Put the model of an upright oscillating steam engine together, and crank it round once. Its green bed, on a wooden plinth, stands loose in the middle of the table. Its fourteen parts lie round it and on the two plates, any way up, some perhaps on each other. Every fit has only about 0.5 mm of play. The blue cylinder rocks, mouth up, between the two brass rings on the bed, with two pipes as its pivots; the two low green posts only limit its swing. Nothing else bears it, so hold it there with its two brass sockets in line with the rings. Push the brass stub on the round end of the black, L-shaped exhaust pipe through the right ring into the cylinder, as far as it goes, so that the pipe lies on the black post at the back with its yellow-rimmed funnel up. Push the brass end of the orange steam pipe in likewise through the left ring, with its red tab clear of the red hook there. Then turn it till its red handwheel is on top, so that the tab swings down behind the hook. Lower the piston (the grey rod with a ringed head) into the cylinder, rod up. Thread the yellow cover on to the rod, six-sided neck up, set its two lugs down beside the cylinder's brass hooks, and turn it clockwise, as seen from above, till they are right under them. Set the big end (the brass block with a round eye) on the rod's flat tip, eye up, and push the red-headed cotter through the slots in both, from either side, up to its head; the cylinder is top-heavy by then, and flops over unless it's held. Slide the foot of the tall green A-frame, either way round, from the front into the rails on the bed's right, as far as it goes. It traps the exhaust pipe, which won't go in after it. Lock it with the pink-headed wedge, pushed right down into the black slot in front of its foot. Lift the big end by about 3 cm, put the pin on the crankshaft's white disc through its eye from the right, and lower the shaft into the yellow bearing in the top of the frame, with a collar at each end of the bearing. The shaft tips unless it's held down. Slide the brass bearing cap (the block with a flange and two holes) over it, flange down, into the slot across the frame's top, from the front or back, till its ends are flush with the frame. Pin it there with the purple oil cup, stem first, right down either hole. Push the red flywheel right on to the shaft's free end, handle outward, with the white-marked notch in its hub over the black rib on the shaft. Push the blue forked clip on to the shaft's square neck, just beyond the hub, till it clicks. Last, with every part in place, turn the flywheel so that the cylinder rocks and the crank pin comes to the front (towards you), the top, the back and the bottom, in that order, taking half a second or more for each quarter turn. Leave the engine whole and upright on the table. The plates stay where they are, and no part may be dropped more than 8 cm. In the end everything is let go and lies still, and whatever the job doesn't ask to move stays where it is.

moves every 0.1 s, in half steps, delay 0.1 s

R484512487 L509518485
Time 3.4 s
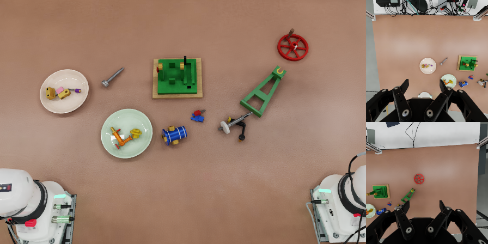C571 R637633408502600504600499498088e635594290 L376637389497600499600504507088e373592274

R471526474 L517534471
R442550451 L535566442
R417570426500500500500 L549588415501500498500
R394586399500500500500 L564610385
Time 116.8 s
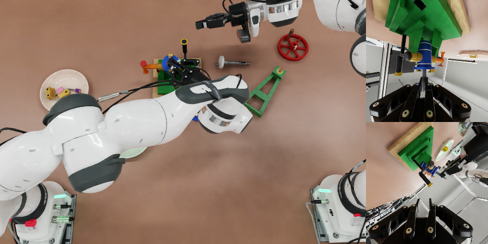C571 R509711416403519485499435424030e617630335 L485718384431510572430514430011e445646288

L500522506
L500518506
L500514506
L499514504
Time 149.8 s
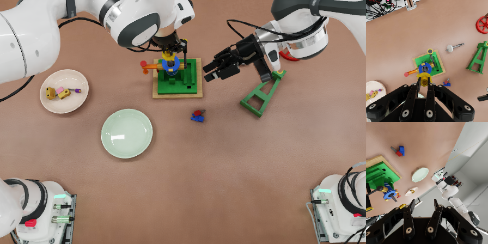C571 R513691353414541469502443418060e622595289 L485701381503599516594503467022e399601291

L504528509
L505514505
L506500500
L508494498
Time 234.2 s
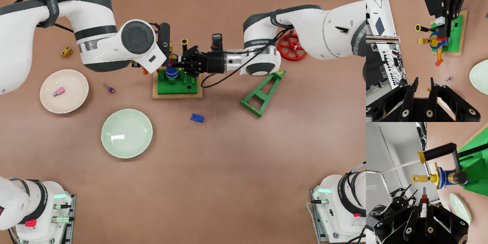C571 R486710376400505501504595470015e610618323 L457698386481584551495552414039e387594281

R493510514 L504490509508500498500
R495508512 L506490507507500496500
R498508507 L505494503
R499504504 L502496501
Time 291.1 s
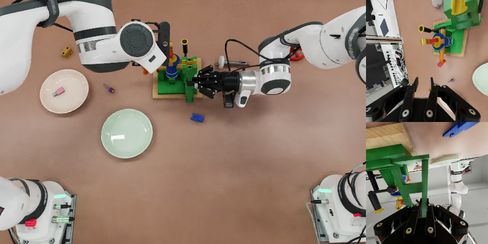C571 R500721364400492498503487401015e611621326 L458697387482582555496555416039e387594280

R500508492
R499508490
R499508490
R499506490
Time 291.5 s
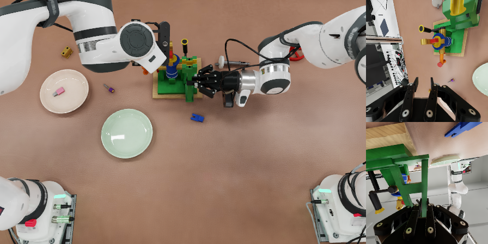C571 R500721364400492498504487401015e611621327 L458697387482582555496555416039e387594280

R499506490
R500506492
R500506492
R500506494
R500504494
R500504494500500498514 L515514484500500498461
R500504494500500498514 L528526470500502498461
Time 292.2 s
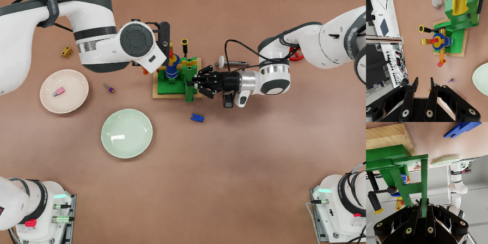C571 R500722364400492497504487401015e611622327 L458697387482582555496555416039e387594280

R500504494500500498514 L554546443499502494462
R499500494500500500506 L573564422499504494478
R497490497 L595580402498504492494
R498482499 L609594392498504490500
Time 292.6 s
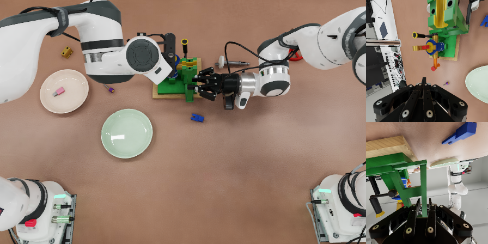C571 R501724363400493498503486401029e611623328 L464702378485582555497555417000e388594279

R504480501 L617608390497504488500
R513478503 L621616393495504487500
R542482504 L621624401495504487500
R571486503 L623630409493504489500
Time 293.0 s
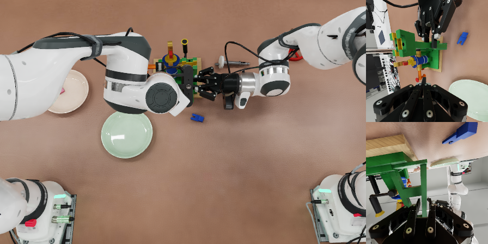C571 R501724363400493497503487401029e611623328 L479715359491583556499556417000e394596282

R604484505515486500500 L625638431493504489500
R626478507529474499500 L627644449493504489500
R613464515544458495500 L607636489494502491500
R588452521556448494500 L584628524494500493500
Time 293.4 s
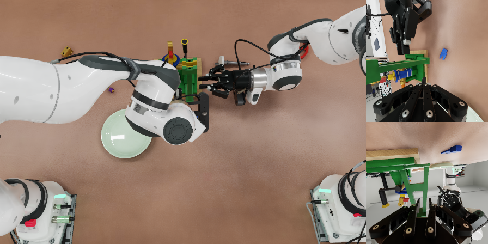C571 R514724364401494488513496401029e616621328 L494731346498583555500555417000e404603290

R552444526562442493500 L556604552
R525444527566438493500 L537582565
R512448524568436493500 L527554551
R508456523568434493500 L523532533
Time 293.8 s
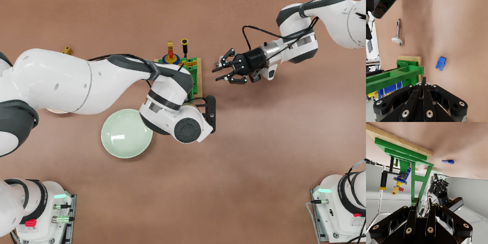C571 R525717368409507459541525412029e619619328 L500744351499585553501553415000e412611298

R508460523566434492500 L522520515
R508462523566434492500 L519516510
R508468523562440493500 L518516506
R508470523556444492500 L516518506
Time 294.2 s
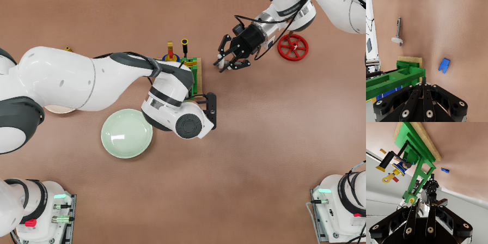C571 R526711371427530438567549444029e617619327 L501745353499585553502553415000e413613300

R509478518544454493500 L514518505
R512484515532464496500 L512518505
R511492510518478498500 L505514505
R512500505508486498500 L503508503
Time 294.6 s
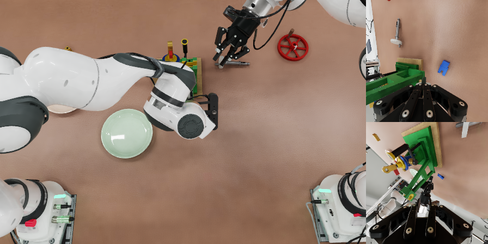C571 R526707374443547433578556473029e614619325 L503747353500585553501553415000e415614301

R511504501502492500500
R510504499500494498500 L498494500
R508504500 L498492500
R506504499 L498492499
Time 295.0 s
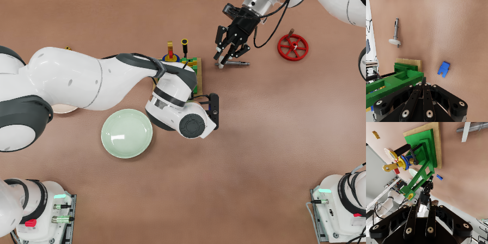C571 R527706375445549433579557477029e613619325 L503748354499585553501553415000e416615302

R502504500 L496494499
L496494499
L496494499
L496494499
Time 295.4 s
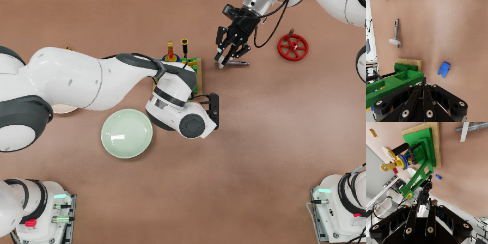C571 R528707374446549431580556478029e612620326 L503748354499585553502553415000e416615302

L496494499
L496494499
L496494499
L496494499
L496496499
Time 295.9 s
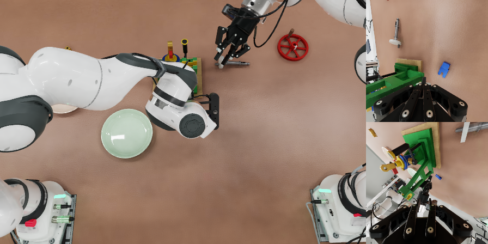C571 R528707375447549431580556478029e612620326 L503748354500585553502553415000e416615301

L493498498
L493500498
L495500497
hold
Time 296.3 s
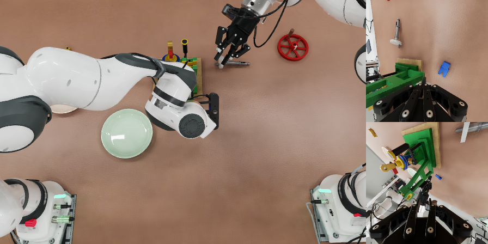C571 R528707375447549431580556478029e612620326 L503748354500585553501553415000e415615301

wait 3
L500500506
L501500512
L501500518
L502500522
L504500532
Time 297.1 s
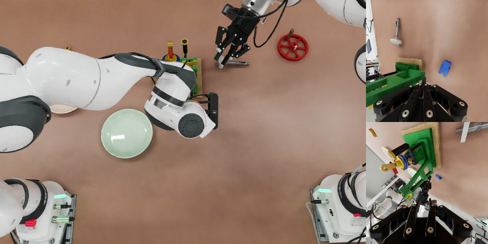C571 R528707375447549431580556478029e612620326 L502748354499584554501554416000e415615301

L508500541
L509502551
L512504557
L513508559
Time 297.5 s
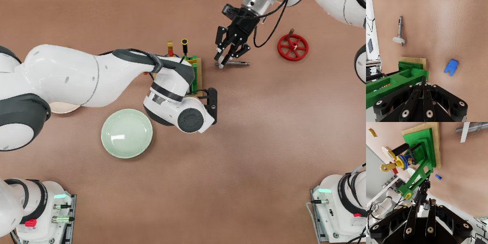C571 R528707375447549431580556478029e612620326 L501746359498584555501555416000e414615302

L515514560
L517518543495500497500
L518524539495500497500
L520528536493500498500
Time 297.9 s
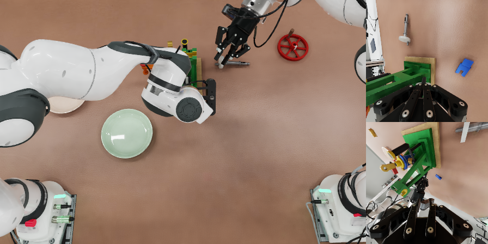C571 R528707375447549431580556478029e612620326 L500744367499583555501555417000e413615303

L521530536493500498500
L520530530493500498500
L519530528493498498500
L519530526493498498500
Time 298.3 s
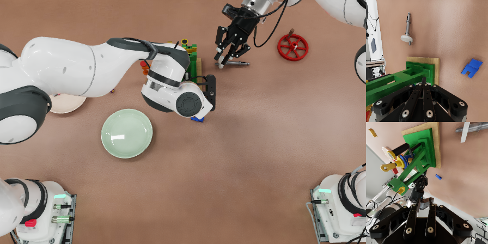C571 R528707375447549431580556478029e612620326 L500744370499583555501555417000e413616305

L519528528493500498500
L520528522493500498500
L518528522493500498500
L518528522493498498500
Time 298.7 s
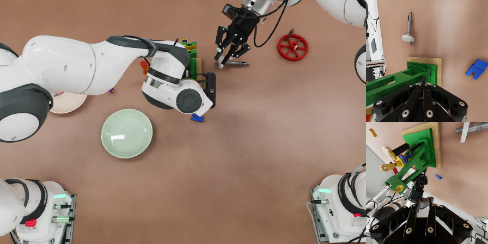C571 R528707375447549431580556478029e612620326 L501744373499583556501556417000e413617306

L517528518493498498500
L518528516493498498500
L517530512493498498500
L517530510493500498500
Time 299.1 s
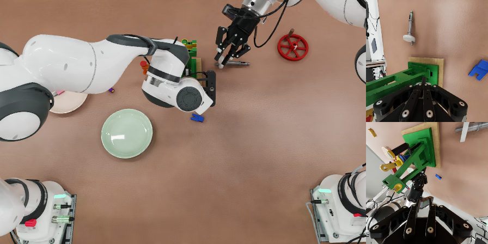C571 R528707374447549431580556478029e612620326 L501744374499583556501556417000e414617306

L517530508493500498500
L517528508493500498500
L515526509493498498500
L510520506
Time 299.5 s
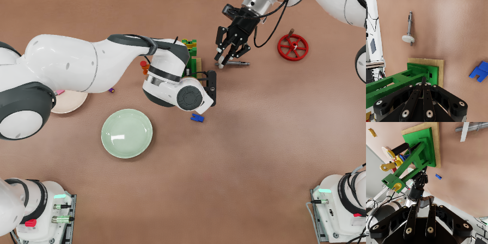C571 R528707374447549431580556478029e612620326 L502745375500584555501555416000e414618307

L505512505
L501502506
L498494507
L498492507
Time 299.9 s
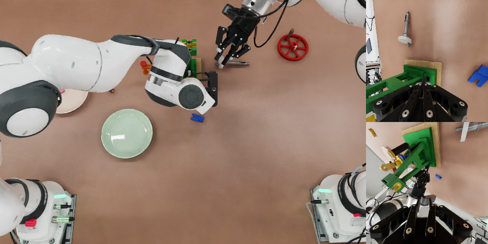C571 R528707374447549431580556478029e612620326 L503748374500585553502553415000e415621309

L496492507
L496492507
L496492507
L496492507
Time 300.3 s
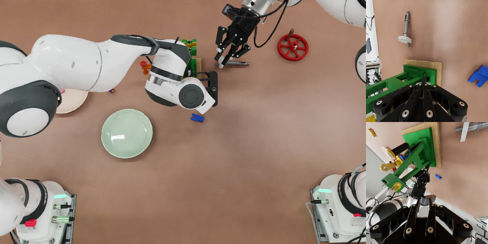C571 R528707374447549431580556478029e612620326 L503748374500585552502552415000e415621309

L496492507
L496492507
L496492507
L497494497502500501540
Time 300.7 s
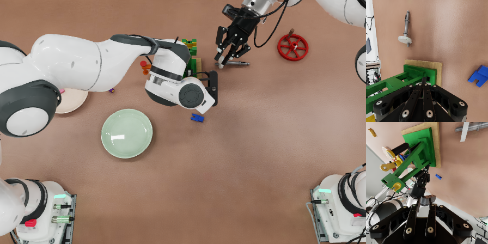C571 R528707374447549431580556478029e612620326 L503748374500585552502552415000e415621309

L498496484500500500540
L497480464500500500540
L497460455502500500531
L466432447500496502518
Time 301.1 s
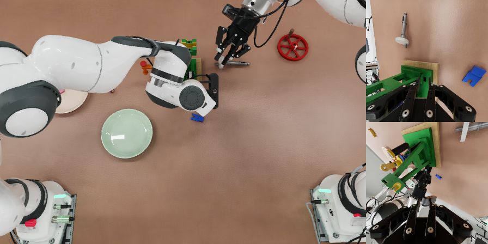C571 R528707374447549431580556478029e612620326 L505749371501586551502551414033e415620308

L432410435497490503506
L374408433489484505500
L324414439483478506500
L286430455479474507500
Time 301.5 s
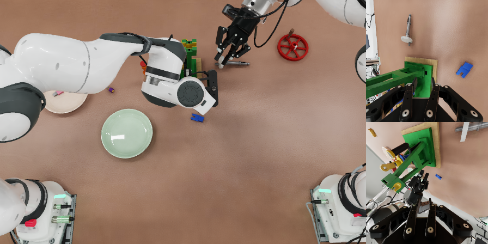C571 R528707374447549431580556478029e612620326 L499739367498588547507547412045e409613304

L271444467477474506500
L272460473476474504500
L279470475478474503500
L286478478478472503500
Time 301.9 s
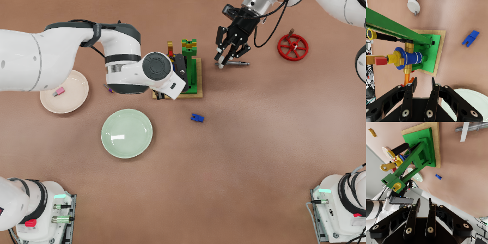C571 R528707374447549431580556478029e612620326 L469731369489594534519535408045e395601295

L295482480478472503500
L298486485478472503500
L300490491480472503500
L298496491479472505500
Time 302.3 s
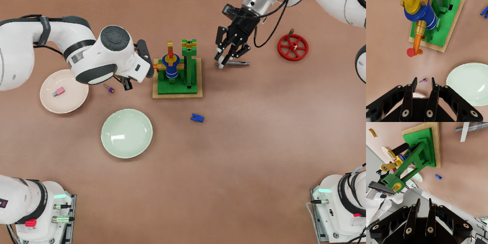C571 R528707374446549431580556478029e612620326 L439729372484597519532523408045e385596288

L302500490477472506500
L305506489476472504500
L312512490476472504500
L318524488476472504500
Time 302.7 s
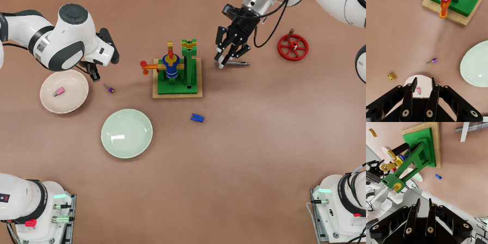C571 R528707374446549431580556478029e612620326 L408730377481598504545513411045e380595287

L323534487474472504500
L350552486476476504500
L375570486478478503500
L425582482484486502500
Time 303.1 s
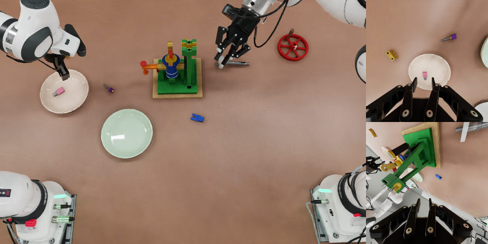C571 R528707374446549431580556478029e612620326 L379733378479597492556505417045e375596290

L464584478488492501500
L496562483494498501500
L507536486
L507516488
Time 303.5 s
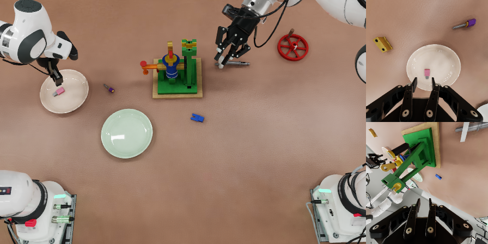C571 R528707374446549431580556478029e612620326 L371743377481597484560499420045e373599298

L505504488
L505502488
L505504486
L505504486
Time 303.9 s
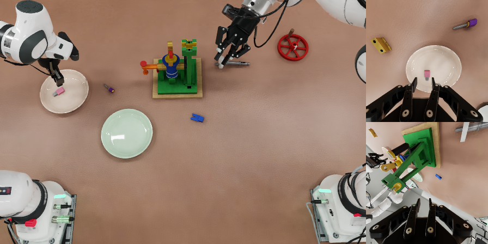C571 R528707374446549431580556478029e612620326 L371744377481597484560499420045e373600300

L501504487
L497502488
L494500493
L495496495
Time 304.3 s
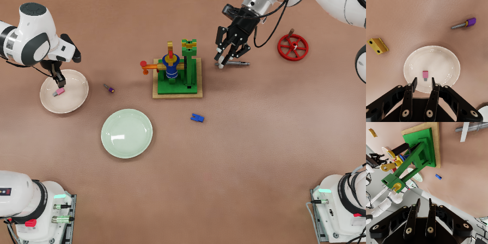C571 R528707374446549431580556478029e612620326 L372745376480597484560500420045e373600300

L496494499
L498492499
L500492500
L500494498
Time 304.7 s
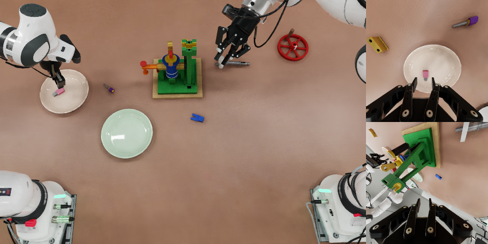C571 R528707374446549431580556478029e612620326 L371745376479597485560500420045e373600299

L500494498
L501496498
L501498498
hold
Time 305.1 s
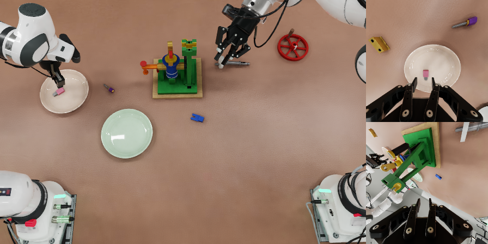C571 R528707374446549431580556478029e612620326 L371745376479597485560501420045e373599299

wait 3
L497516497501500498500
L492530494
L490540494
L489544497501502498500
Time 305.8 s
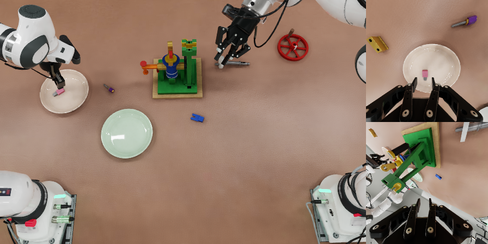C571 R528707374446549431580556478029e612620326 L371746375479597485560501420045e373599299

L490546501
L493550504
L493552506
L493552506
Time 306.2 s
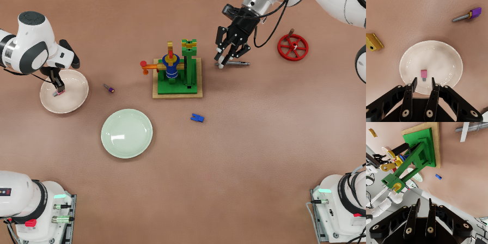C571 R528707374446549431580556478029e612620326 L370749373479597487559501419045e373600300

L492550508
L492546508
L494538510
L496530509
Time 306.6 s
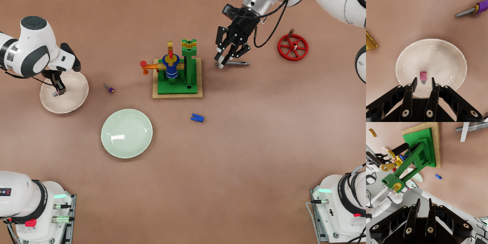C571 R528707374446549431580556478029e612620326 L369753372480597486559501419045e373601302

L497524511
L497520511
L497520511
L497520511
L497520511
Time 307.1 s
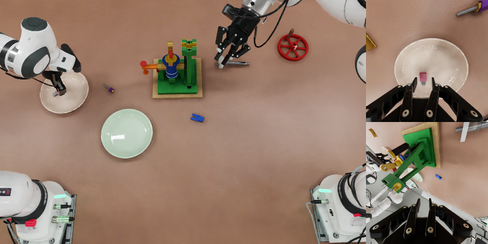C571 R528707374446549431580556478029e612620326 L369754372480597486559501419045e372602303

L497516511
L499510511
L500504508
L501498504
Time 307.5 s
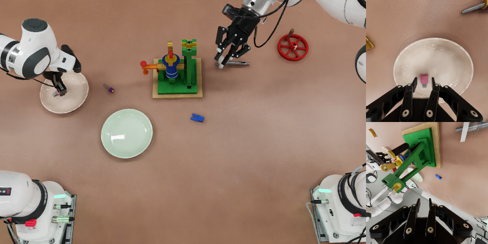C571 R528707374446549431580556478029e612620326 L369757373480597486559500419045e372603306

L502496501
L501494498
L501494496
L503496495
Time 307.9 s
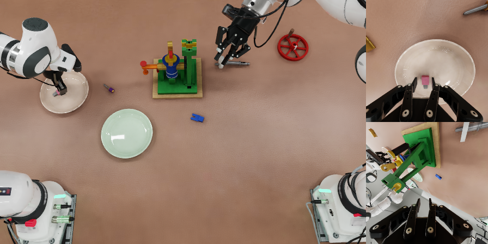C571 R528707374446549431580556478029e612620326 L369757374480597486559501419045e372603306

L501496496
L501496496
L501496496
L501496496
L501496496
L501496496
L499496496
L499496496500500500460
L499496496500500500460
L499496496500500500460
L499496496500500500471
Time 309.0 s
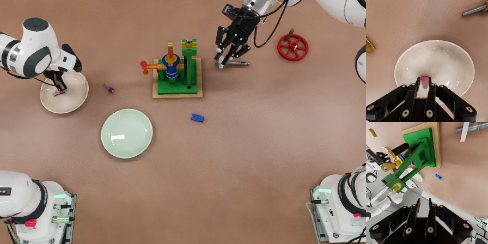C571 R528707374446549431580556478029e612620326 L369757374480597486559501419025e372603306

L499496496500500500478
L499496496500500500478
L500496498500500500478
L500496498
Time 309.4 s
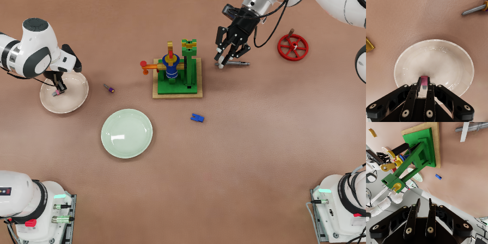C571 R528707374446549431580556478029e612620326 L369757374480597486559501419021e372603306

hold
hold
hold
hold
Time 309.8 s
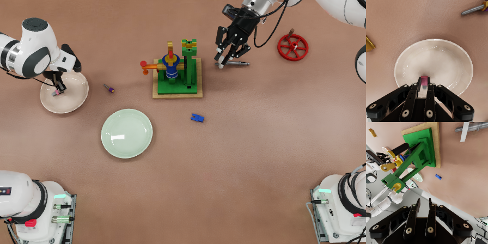C571 R528707374446549431580556478029e612620326 L369757373480597486559501419021e372603305

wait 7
L500490502
L500478502
L500456502
L500440502
L502436501
L504440501
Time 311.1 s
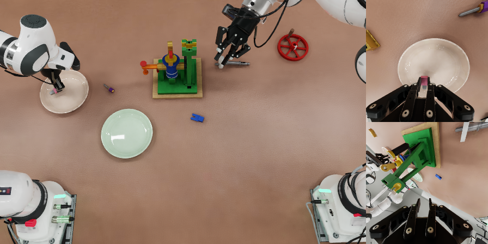C571 R528707374446549431580556478029e612620326 L368752374479597486559502419021e372601302

L508460498
L509480496499498494490
L511494493499498494490
L513502493498498492490
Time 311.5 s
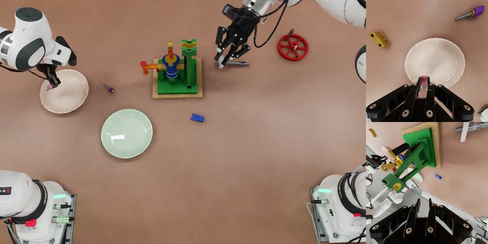C571 R528707374446549431580556478029e612620326 L367745374477596487559503419021e372599297

L513504495498498492490
L514502497498498492490
L510500499
L506500500
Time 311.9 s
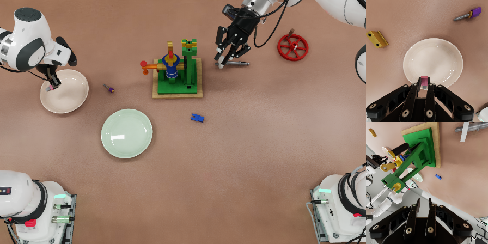C571 R528707374446549431580556478029e612620326 L368745373479597486559501420021e372598297

L503500503
L501500504
L501498504
hold
